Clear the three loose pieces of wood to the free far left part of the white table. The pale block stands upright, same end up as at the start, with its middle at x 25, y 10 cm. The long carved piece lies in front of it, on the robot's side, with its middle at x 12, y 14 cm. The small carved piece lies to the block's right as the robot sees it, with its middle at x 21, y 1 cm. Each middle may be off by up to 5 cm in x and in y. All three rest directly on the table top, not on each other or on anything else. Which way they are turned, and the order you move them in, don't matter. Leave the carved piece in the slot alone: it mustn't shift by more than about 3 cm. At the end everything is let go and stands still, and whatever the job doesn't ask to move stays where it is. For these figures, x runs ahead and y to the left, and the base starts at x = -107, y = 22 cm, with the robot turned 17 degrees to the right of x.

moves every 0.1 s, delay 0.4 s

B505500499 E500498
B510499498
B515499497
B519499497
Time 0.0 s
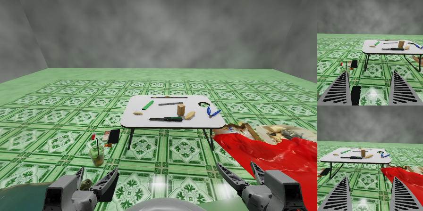C529 R575610329497532595600500503119e556562167 L447617327502535594600499498118e444560164 E500530

B521499496
B522499495
B523498495
B523498495
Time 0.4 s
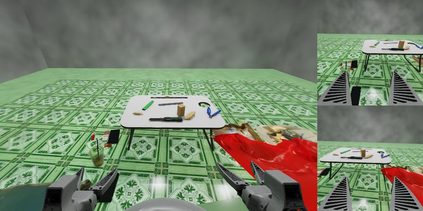C530 R573615333498532595600500502119e552567172 L445621333503535593600499497118e439565170 E500530

B523498496
B523498496
B523498496
B523497495
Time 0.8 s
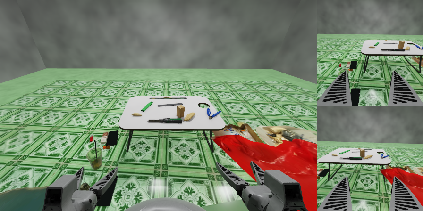C530 R571610329498532595600500502119e551562168 L443617329503535593600499497118e438561166 E500530

B523497495
B523497495
B523497495
B523498496
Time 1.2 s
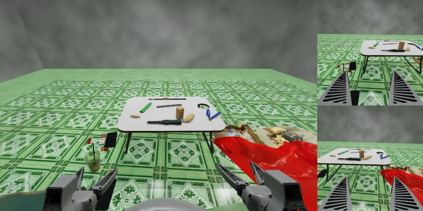C531 R575612329498532595600500502119e554564167 L447619329503535593600499497118e442562166 E500530

B523498496
B523498495
B523498495
B523497495
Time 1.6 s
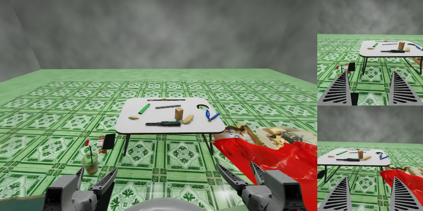C531 R574613326498532595600500502119e552565164 L446619326503535593600499497118e440563163 E500530

B523497495
B523497496
B523498496
B523498495
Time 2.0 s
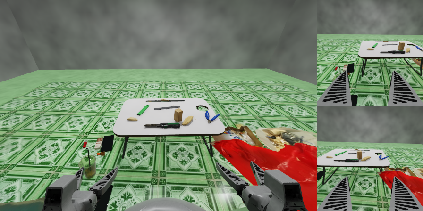C529 R572609329498532595600500502119e551560167 L444615329503535593600499497118e439559166 E500530

B523498495
B523498495
B523498496
B523497496
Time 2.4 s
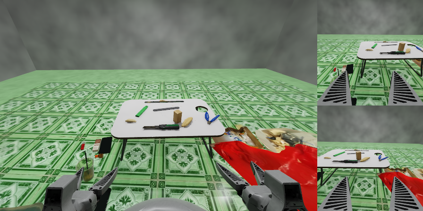C530 R573613330497532595600500503119e554565168 L445619329502535593600499498118e442563165 E500530

B522497495
B522497495
B523498495
B523498496
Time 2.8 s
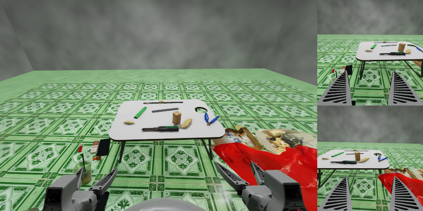C531 R573614329499532595600500501119e550566168 L445620331504535593600499496118e438564167 E500530

B523498496
B523498496
B523498495
B523498495
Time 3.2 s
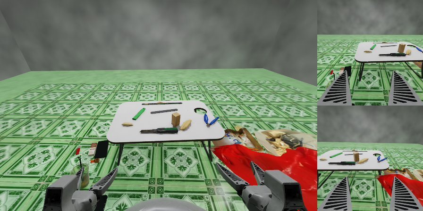C529 R572611331498532595600500502119e552563169 L444617330503535593600499497118e439561167 E500530

B523497495
B523497495
B523497495
B523498495
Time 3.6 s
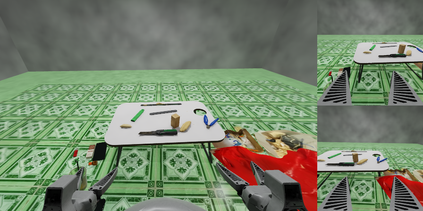C530 R573610327498532595600500502119e552562165 L445617327503535593600499497118e440561164 E500530

B523498496
B523498496
B523498495
B523498495
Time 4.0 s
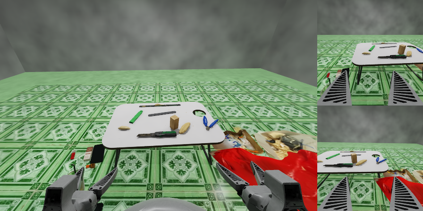C530 R572612329498532595600500502119e551564167 L445619329503535593600499497118e439563166 E500530

B523498495
B523498496
B523497496
B523497495
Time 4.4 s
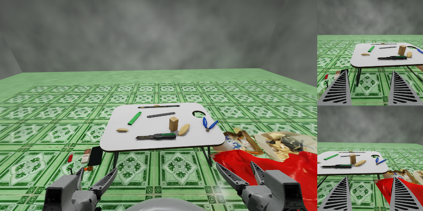C530 R576610335497532595600500503119e556562173 L448617334502535593600499498118e444561171 E500530

B523497495
B523498495
B523498495
B523498496
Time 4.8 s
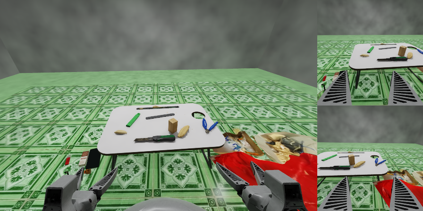C530 R572611330498532595600500503119e552563168 L444618329503535593600499497118e440561166 E500530

B523498496
B523498495
B523498495
B523498495
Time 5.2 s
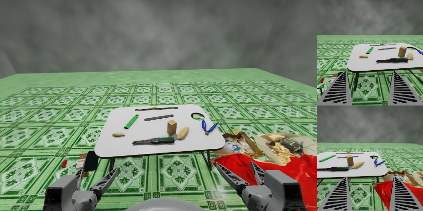C530 R572607328498532595600500502119e552559166 L444614328503535593600499497118e440558164 E500530

B523498495
B523498496
B523498496
B523497495
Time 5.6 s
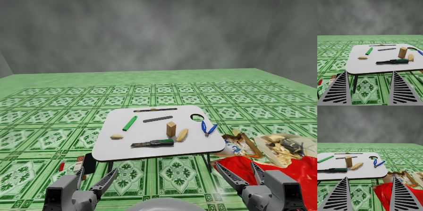C530 R572612332497532595600500503119e553564170 L444619331502535593600499498118e441562167 E500530

B523497495
B523497495
B523498495
B523498496
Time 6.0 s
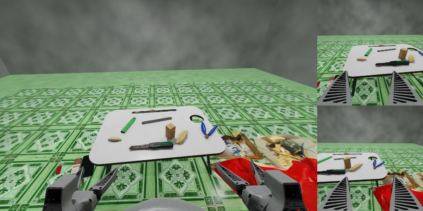C530 R573611329497532595600500503119e553563167 L445618328502535593600499498118e441562164 E500530

B523498496
B523498496
B523498495
B523498495
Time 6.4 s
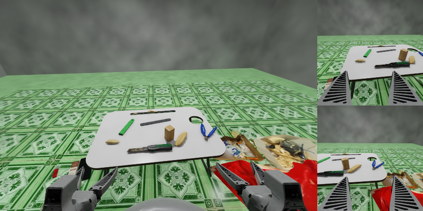C530 R575612329498532595600500502119e554564167 L447619329503535593600499497118e442562165 E500530

B523498495
B523498495
B523498495
B523498496
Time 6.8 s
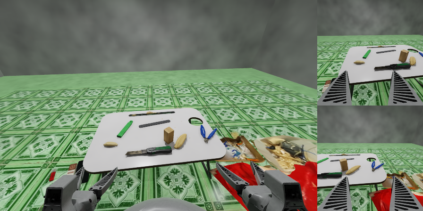C530 R574610330497532595600500503119e555562168 L446617329502535593600499498118e443561165 E500530

B523498496
B523498495
B523498495
B523498495
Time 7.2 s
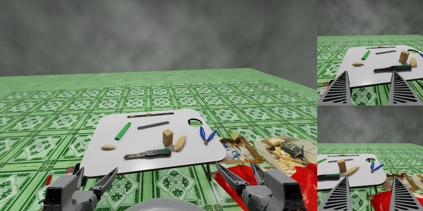C530 R574611330498532595600500502119e554562168 L446617330503535593600499497118e441561167 E500530

B523498495
B523498495
B523498496
B523498496
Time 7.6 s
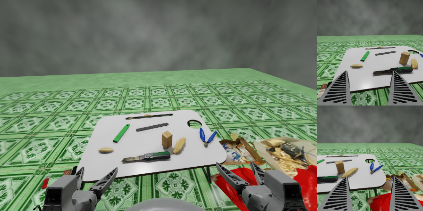C530 R574611329498532595600500502119e553563167 L446618328503535593600499497118e441562165 E500530

B523497496
B523497495
B523497495
B523498495
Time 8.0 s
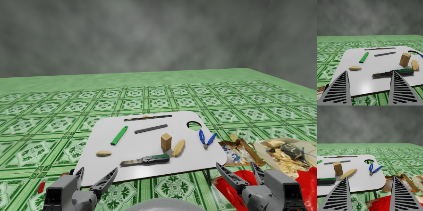C530 R573610329498532595600500502119e552562168 L445617329503535593600499497118e440561166 E500530

B523498495
B523498495
B523498496
B523498496
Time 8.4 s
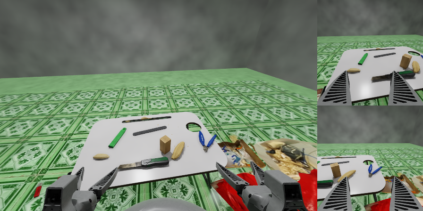C530 R573610333497532595600500503119e553562171 L445617332502535593600499498118e441560168 E500530

B523498495
B523498495
B518498497
B513499498
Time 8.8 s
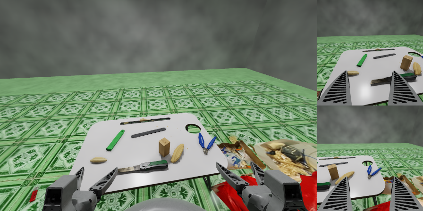C530 R574610332497532595600500503119e555562170 L446617331502535593600499498118e443560167 E500530

B508499499
B505499499
hold
hold
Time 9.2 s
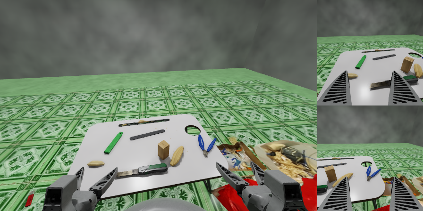C530 R574608333498532595600500502119e554560171 L446615333503535593600499497118e441559170 E500530

hold
L512503508498504500500
L523507516497508500500
L529505522497511501493
L529505523497513501493
L526503521497512501500
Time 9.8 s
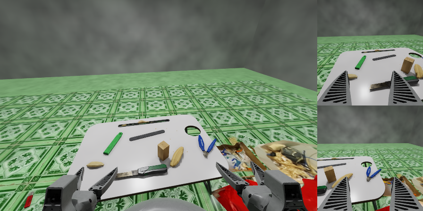C530 R574608333498532595600500502119e554560171 L448616333505537593600499495118e439562171 E500530

L527503521497512501500
L529503522496514502500
L522502518497511502500
L521502519498511502493
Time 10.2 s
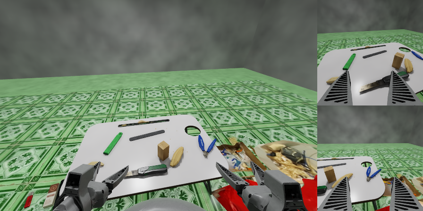C530 R574608333498532595600500502119e554560171 L459620340519543588598499479112e431575182 E500530

L527505521496514502493
L520503517497511502500
L520501519498510502500
L528506519496513502500
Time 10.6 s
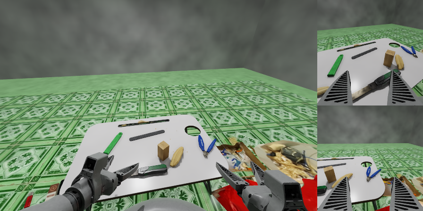C530 R574608333498532595600500502119e554560171 L470623347533548581593499463108e422587199 E500530

L520503517498511502500e478503550
L518502519498510503500e479498549
L524505520497512504500
L521503521498511504500
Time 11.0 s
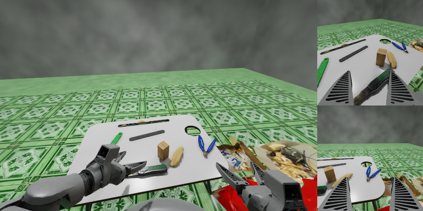C530 R574608333498532595600500502119e554560171 L480626353545554571585498447105e414593219 E500530

L516501518499508503500
L514501514499506502500
L512501511499505501500
L510501509500504501500
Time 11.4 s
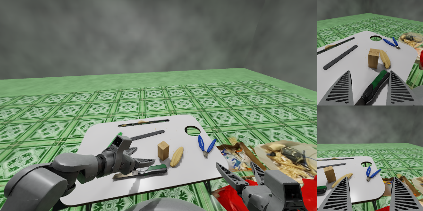C530 R574608333498532595600500502119e554560171 L489629359553559561576499435105e407593239 E500530

L508501507500503501500
L507500506500503500500e494493514
L506499505e493492512
L504500505500502501500
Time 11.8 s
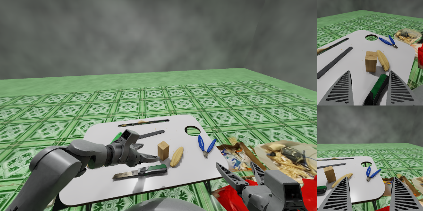C530 R574608333498532595600500502119e554560171 L494630363556561556571500429105e405592251 E500530

L505500504
L504499504500502500500
L505500503
L505500502
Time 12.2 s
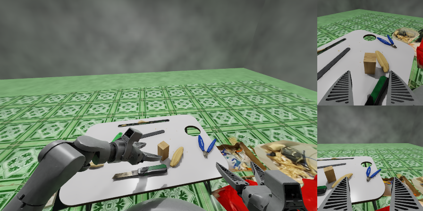C530 R574608333498532595600500502119e554560171 L496631365557562554569500427105e403590256 E500530

L503499501
L502498501e496496504
L502498500e496496504
hold
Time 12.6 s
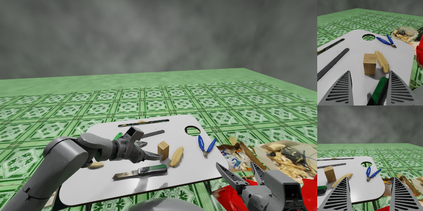C530 R574608333498532595600500502119e554560171 L497631366558562552567500426105e403589258 E500530

hold
hold
hold
hold
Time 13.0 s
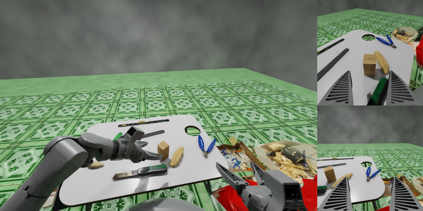C530 R574608333498532595600500502119e554560171 L498631366558562552567499426105e402588259 E500530

hold
hold
hold
hold
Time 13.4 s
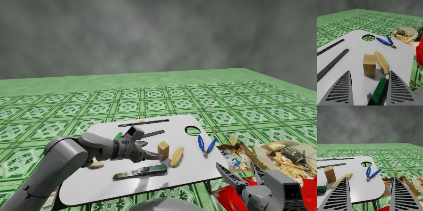C530 R574608333498532595600500502119e554560171 L498631367558562553567500426105e402588259 E500530

L507508506500502501500
L513515512
L513517521500502500500
L516519524501503500500
L511512519
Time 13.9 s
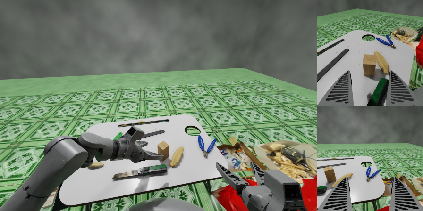C530 R574608333498532595600500502119e554560171 L500633366559562551566499425105e403588261 E500530

L509509516
L511512516500500500500
L510511515e506498516
L507507514e504498513
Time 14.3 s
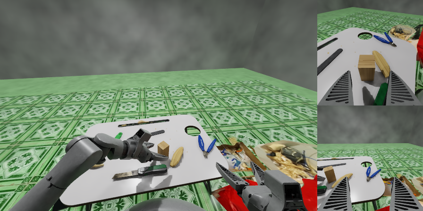C530 R574608333498532595600500502119e554560171 L506640373561562549563499422105e405588268 E500530

L503503509501500500495
L500500505501500500495
L499499502501500500490
L499500501500500501490
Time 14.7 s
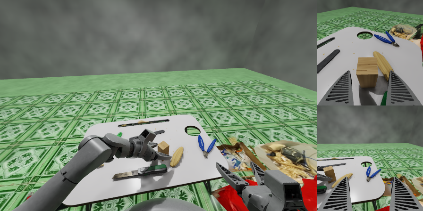C530 R574608333498532595600500502119e554560171 L510645377561563548563499422105e407588272 E500530

L498501501500500501490
L498500501500500501490
L499500501500500500490
L499500501500500500490
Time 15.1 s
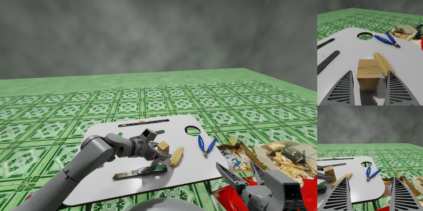C530 R574608333498532595600500502119e554560171 L511645378561562549563499422091e408588273 E500530

L499500501500500500490
L500500500500500500490
L500499501500500500490
L500499501500500500490
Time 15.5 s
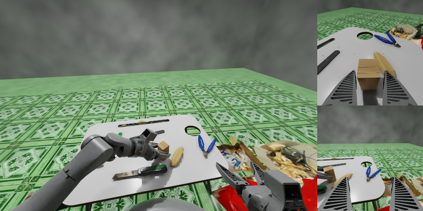C530 R574608333498532595600500502119e554560171 L511645378561562549562500422075e408588273 E500530

L500500500500500500490
L500500499500500500495
L500500499500500500495
L500492500500500500495
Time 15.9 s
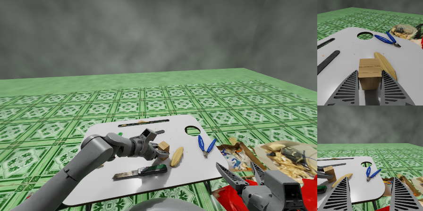C530 R574608333498532595600500502119e554560171 L511645379561562549562500422063e408588273 E500530

L500483500500500500505
L501472500
L502466499
L502477500
